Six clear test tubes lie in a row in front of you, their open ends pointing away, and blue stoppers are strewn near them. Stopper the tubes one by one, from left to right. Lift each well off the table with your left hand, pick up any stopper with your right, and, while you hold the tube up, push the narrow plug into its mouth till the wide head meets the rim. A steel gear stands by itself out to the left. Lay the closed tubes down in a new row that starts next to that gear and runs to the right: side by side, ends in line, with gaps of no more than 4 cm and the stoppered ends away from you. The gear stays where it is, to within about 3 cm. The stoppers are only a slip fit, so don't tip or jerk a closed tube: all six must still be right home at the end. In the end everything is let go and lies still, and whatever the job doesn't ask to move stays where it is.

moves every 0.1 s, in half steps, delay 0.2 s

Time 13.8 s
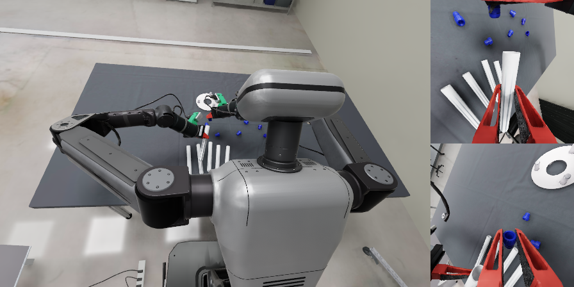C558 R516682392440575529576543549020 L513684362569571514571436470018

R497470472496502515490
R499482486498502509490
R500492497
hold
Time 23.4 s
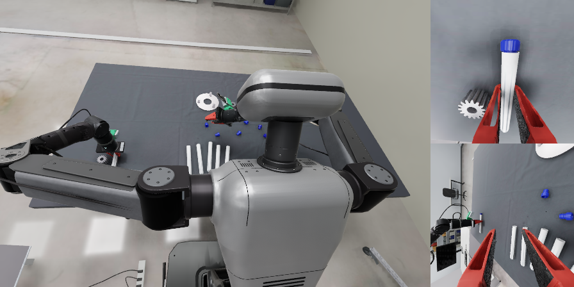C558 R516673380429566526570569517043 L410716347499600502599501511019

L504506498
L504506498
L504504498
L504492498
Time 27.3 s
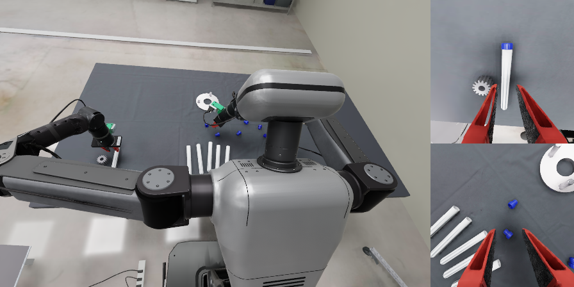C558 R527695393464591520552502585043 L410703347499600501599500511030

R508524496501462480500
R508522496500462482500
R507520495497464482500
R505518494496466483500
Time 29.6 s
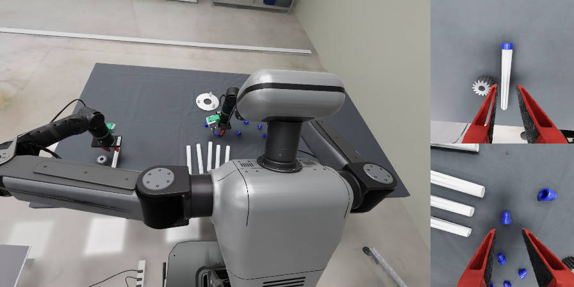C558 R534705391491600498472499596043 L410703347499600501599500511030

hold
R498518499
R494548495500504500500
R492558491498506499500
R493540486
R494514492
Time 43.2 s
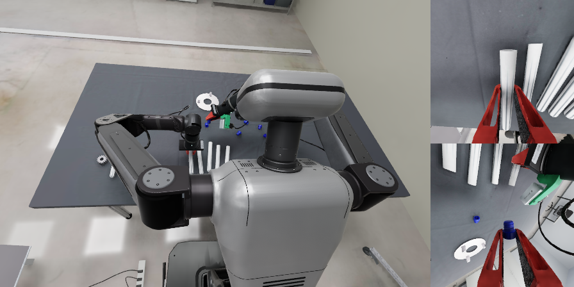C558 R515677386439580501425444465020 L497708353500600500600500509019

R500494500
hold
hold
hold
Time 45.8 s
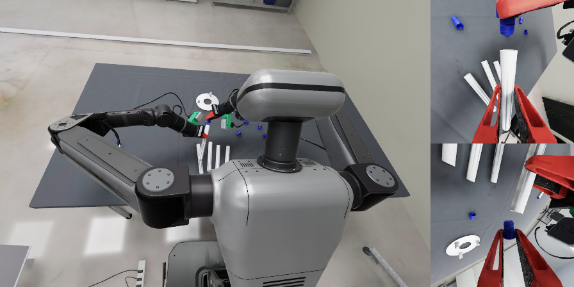C558 R515675385437578501429444458020 L513683362569571514570438464018

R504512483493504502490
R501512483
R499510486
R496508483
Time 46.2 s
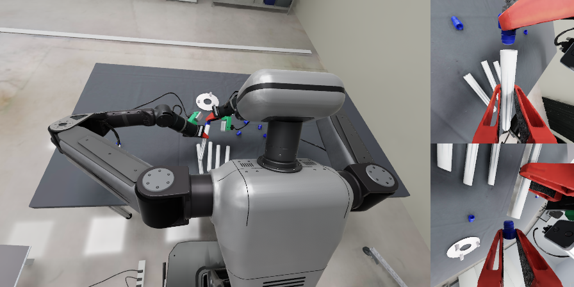C558 R515675383435576502429441461020 L513683362569571514570438464018

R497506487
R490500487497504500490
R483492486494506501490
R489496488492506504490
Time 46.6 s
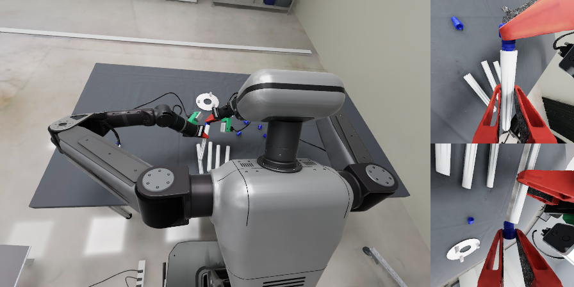C558 R514675381435576502429440463020 L513683362569571514570438464018

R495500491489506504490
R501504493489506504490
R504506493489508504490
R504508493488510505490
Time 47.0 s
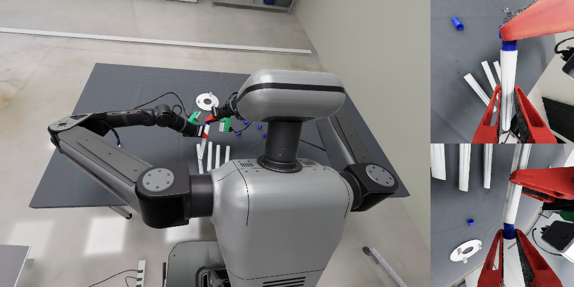C558 R514675381434575502428438468020 L513682362570571514570438464018

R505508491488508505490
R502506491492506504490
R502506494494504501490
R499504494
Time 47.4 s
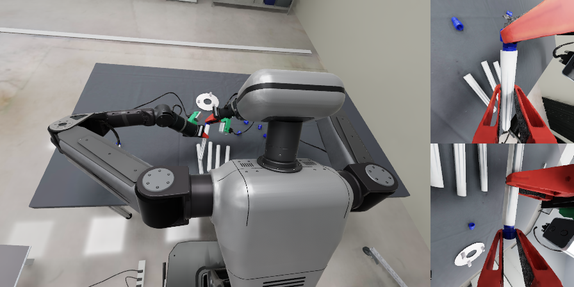C558 R514675380432573501429434476020 L513682362570570514570438464018

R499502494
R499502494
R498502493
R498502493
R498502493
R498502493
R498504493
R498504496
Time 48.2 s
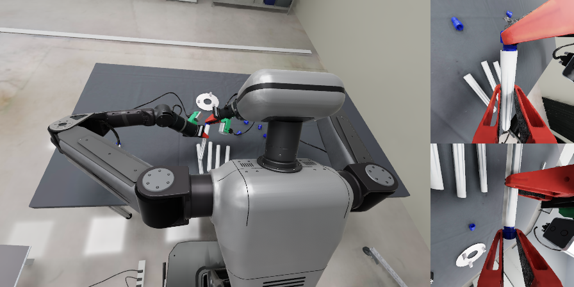C558 R514675380432573501429434478020 L513682362570570514570438464018

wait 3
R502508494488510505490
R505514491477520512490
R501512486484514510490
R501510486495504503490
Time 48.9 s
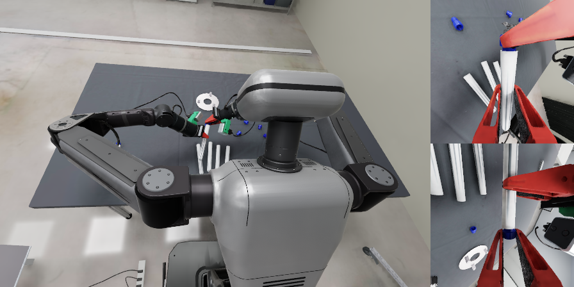C558 R514676379430571500429431486020 L513682362570570514570438464018

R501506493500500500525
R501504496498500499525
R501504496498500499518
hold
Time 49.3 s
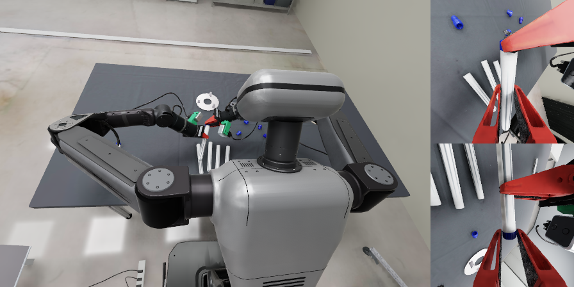C558 R515677378427569500431428492032 L513683362569571514570438465018

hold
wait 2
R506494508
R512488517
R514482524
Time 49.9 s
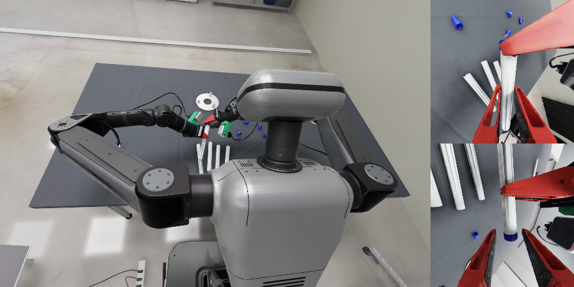C558 R515677377428569499431428492043 L513683362570571514570438465018

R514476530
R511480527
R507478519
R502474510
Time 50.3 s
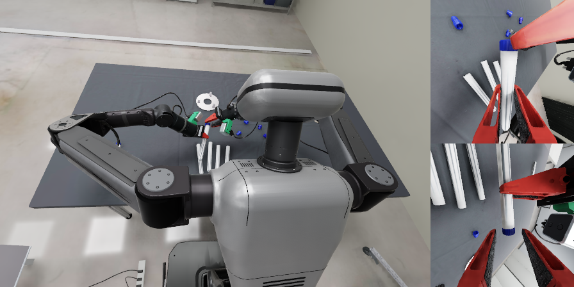C558 R516675378428569498431428492043 L513683362570571514570438465018

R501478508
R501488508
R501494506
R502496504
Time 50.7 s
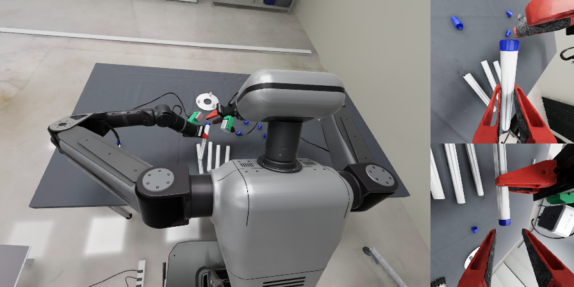C558 R517672380428569499431428492043 L513683362570571514570438465018

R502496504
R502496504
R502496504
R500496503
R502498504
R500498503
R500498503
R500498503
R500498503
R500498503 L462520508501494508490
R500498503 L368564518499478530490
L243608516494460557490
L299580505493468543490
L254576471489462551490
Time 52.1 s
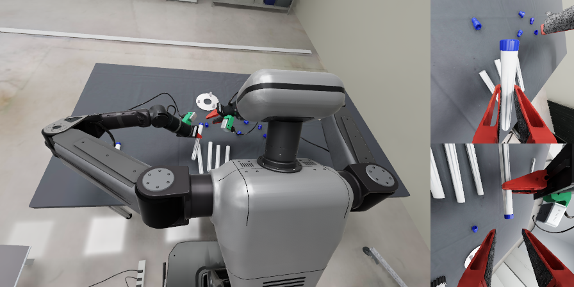C558 R517672381428569499431428492043 L498689364559579519580448470018

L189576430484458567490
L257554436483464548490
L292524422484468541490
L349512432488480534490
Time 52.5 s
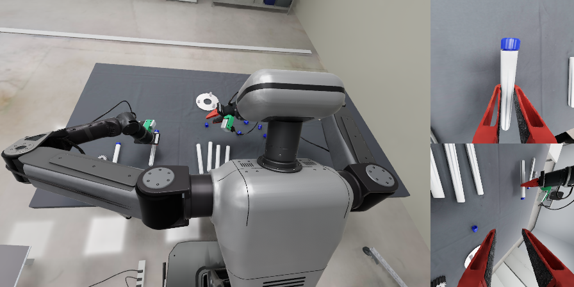C558 R517672381428569499431428492043 L446705358518596522598482496018

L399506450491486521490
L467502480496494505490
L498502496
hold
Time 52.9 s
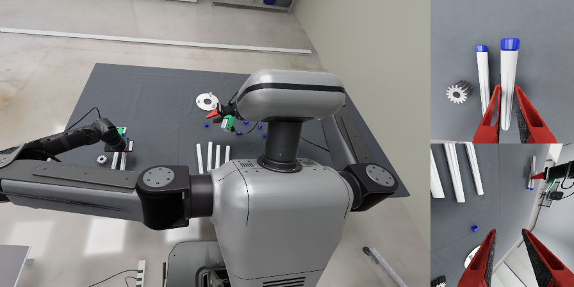C558 R517672381428569499431428492043 L421707348498599516600501509018

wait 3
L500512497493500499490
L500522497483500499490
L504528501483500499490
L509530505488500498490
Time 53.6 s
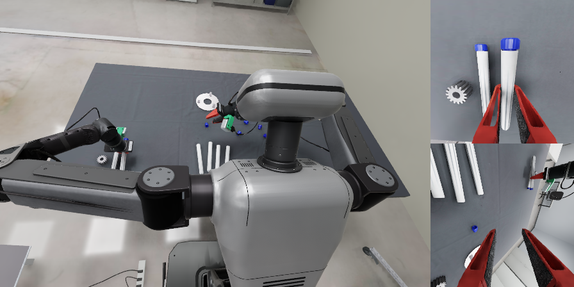C558 R517672381428569499431428492043 L421708347498599513600500509018

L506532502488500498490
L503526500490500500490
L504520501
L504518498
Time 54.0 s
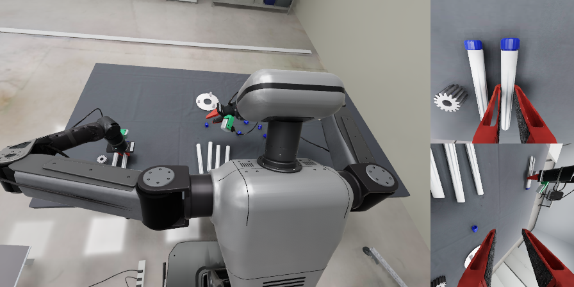C558 R517672381428569499431428492043 L421713347499600505600501509018

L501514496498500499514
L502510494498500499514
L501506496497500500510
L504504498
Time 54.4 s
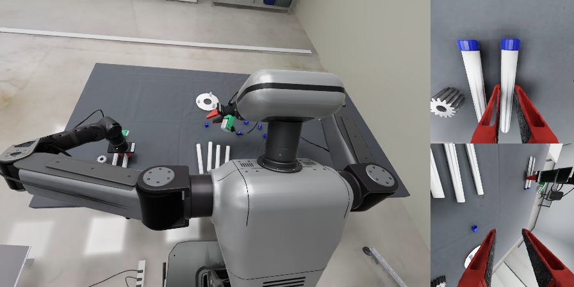C558 R517672381428569499431428492043 L421716347499600503600501509025

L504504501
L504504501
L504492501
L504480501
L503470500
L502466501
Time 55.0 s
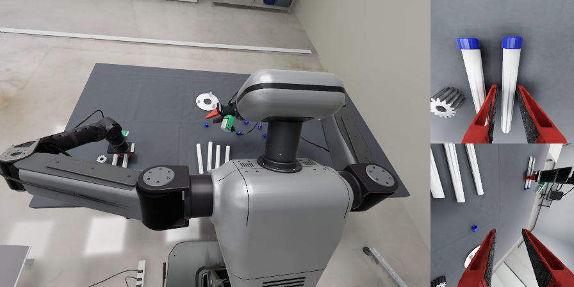C558 R517672381428569499431428492043 L421715347499600502600501509030

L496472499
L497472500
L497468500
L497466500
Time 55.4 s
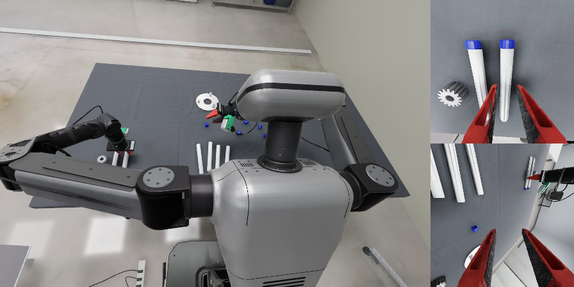C558 R517672381428569499431428492043 L422710347499600502600500509030

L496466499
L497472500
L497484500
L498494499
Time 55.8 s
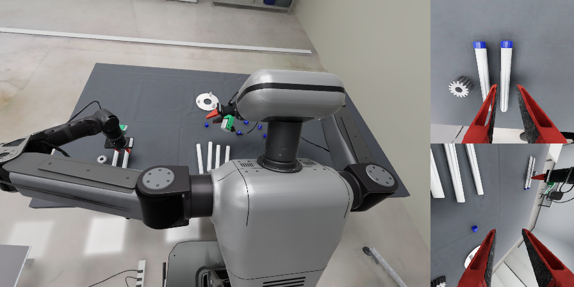C558 R517672381428569499431428492043 L422704347499600502600500509030

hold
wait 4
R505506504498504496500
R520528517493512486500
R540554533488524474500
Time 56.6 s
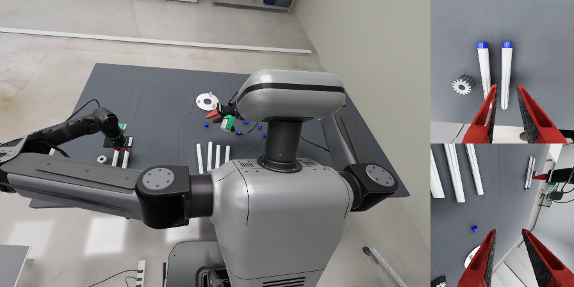C558 R517672381428569499431428492043 L422703347499600502600501509030

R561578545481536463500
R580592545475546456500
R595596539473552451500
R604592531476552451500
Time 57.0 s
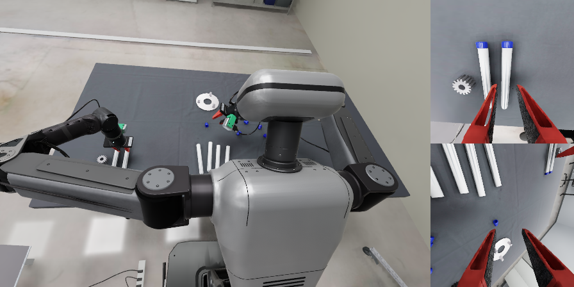C558 R528683389444583505418444515043 L422703347499600502600501509030

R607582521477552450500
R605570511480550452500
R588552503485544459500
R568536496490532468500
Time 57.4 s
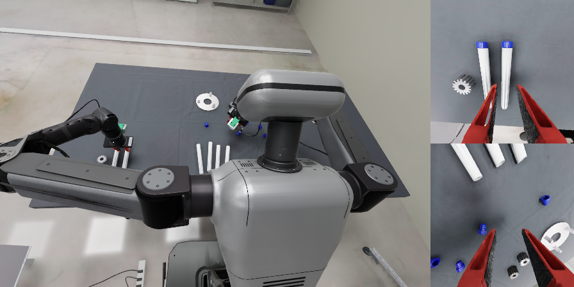C558 R550699396480598505419480555043 L422703347499600502600501509030

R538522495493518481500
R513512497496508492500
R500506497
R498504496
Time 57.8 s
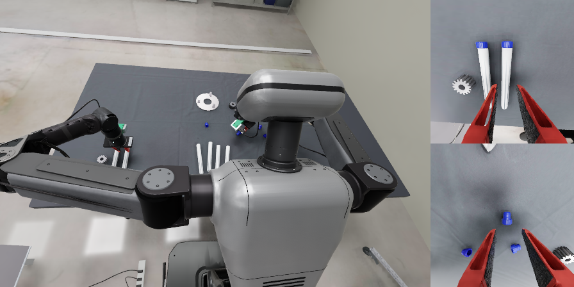C558 R563705397499600500429499571043 L422703347499600502600501509030

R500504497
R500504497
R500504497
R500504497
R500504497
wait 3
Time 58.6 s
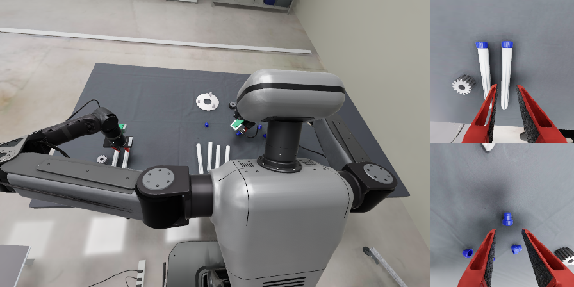C558 R563706396500600500430500571043 L422703347499600502600501509030

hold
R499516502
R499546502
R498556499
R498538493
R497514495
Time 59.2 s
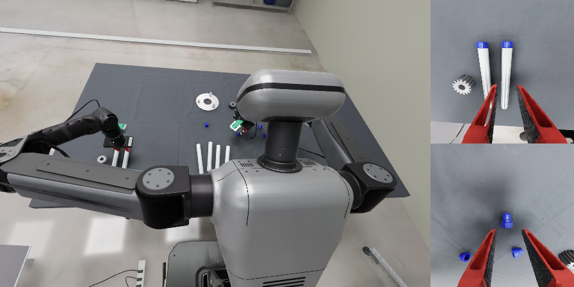C558 R563710397500600500431500572043 L422703347499600502600501509030

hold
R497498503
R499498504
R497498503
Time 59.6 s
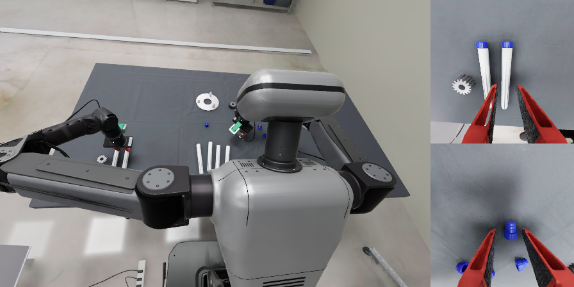C558 R563714396500600499430501572043 L422703347499600502600501509030

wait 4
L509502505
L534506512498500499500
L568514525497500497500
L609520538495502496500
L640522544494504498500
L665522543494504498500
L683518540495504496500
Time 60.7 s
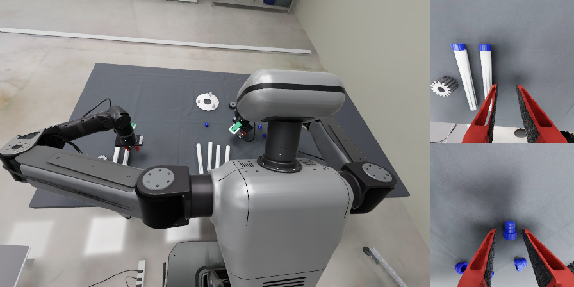C558 R563714396500600499430501572043 L435705351500600499599500513030

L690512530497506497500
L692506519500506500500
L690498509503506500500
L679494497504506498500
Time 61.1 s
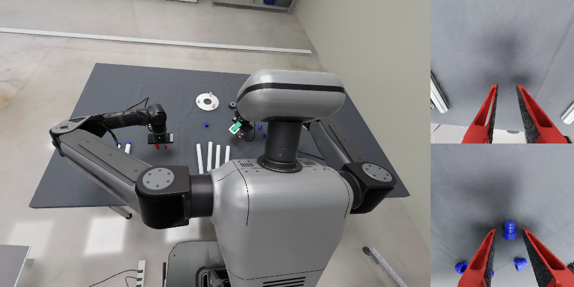C558 R563714396500600499430501572043 L467708358499600495599501516030

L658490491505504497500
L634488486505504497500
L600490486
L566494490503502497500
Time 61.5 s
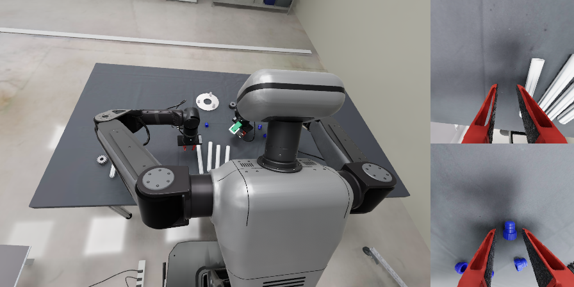C558 R563714396500600499430501572043 L497706357499600498599501517030

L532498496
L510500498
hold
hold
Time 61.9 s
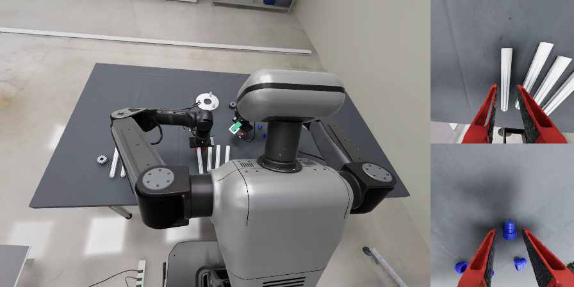C558 R563714396500600499430501572043 L508705356500600499599500515030

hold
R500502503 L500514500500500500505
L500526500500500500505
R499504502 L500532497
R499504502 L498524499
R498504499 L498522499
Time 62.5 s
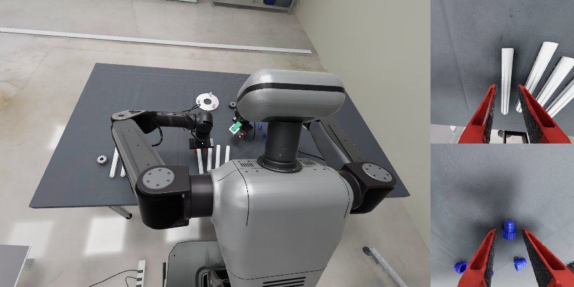C558 R563714397500600499430500571043 L508708356500600500599500516034

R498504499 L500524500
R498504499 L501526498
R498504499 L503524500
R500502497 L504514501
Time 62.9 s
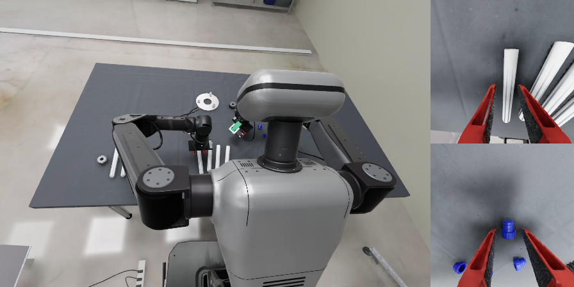C558 R563714397500600500430500571043 L507712355499600500599501516034

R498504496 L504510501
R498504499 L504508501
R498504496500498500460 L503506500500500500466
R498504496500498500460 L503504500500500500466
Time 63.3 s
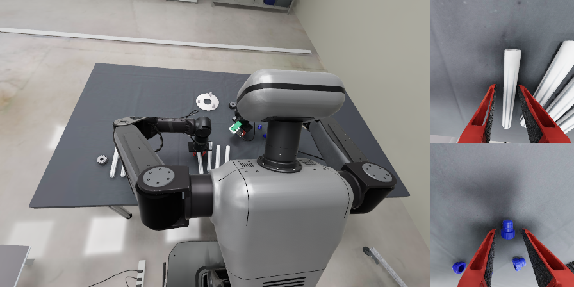C558 R562714397500600500430500571043 L507715355499600499599501516034

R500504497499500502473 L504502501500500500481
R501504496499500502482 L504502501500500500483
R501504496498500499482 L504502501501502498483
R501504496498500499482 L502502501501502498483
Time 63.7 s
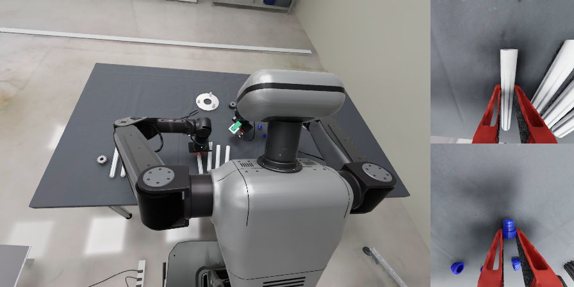C558 R562714398499600500430499571019 L507715355499600499599501516019

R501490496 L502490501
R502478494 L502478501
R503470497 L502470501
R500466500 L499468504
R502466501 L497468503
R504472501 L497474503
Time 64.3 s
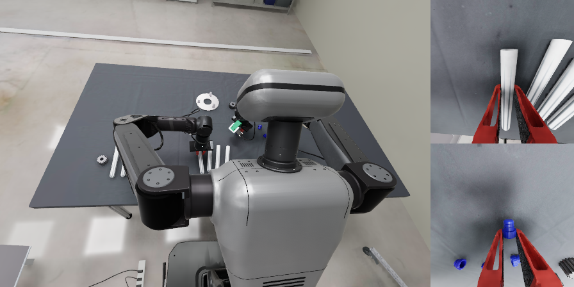C558 R561711397499600500429499570020 L508711355500600500599500515019

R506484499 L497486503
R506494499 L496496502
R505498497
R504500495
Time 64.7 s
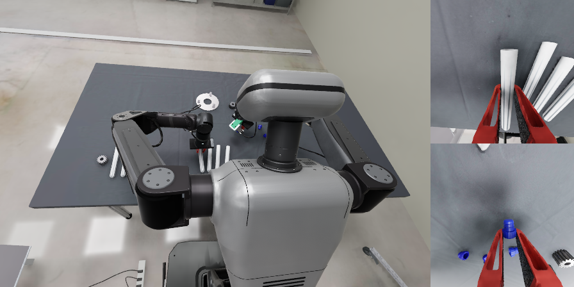C558 R561707397499600501429499570020 L508708356500600501599500515019

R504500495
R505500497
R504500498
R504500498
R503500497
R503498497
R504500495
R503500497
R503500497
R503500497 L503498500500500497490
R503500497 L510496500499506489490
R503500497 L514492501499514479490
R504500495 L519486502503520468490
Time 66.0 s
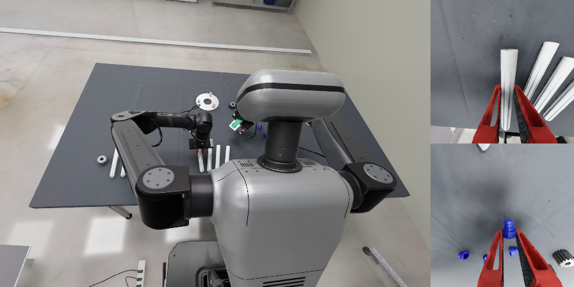C558 R561707397499600501429499570020 L508707356502600500599498514018

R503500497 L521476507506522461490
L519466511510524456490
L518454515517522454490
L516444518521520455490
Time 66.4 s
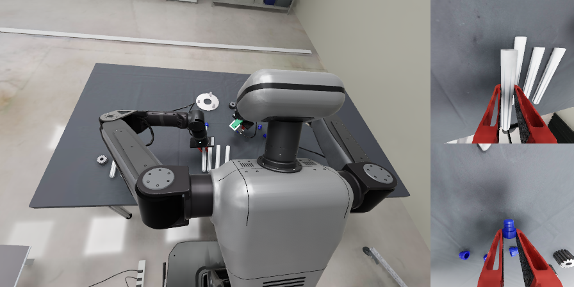C558 R561707397499600500429499570020 L514703356527596500596473498018

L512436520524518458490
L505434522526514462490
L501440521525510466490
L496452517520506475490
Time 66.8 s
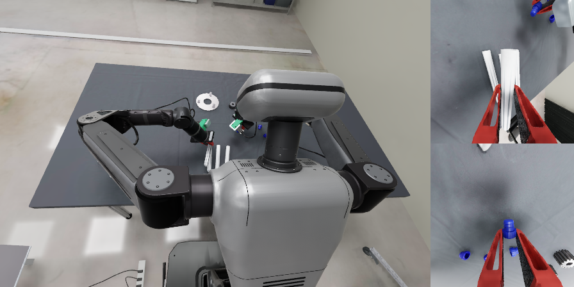C558 R561707397500600500429500571020 L520691360557582508581446476018

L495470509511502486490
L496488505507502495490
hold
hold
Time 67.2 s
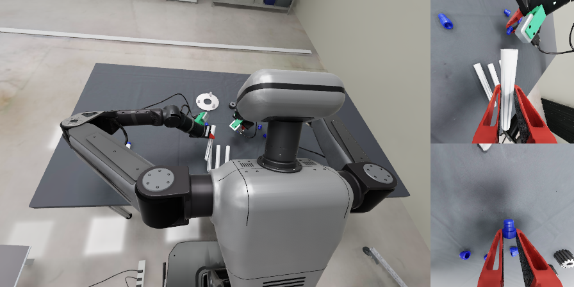C558 R561707397500600500429500571020 L520683362569571514571438466018

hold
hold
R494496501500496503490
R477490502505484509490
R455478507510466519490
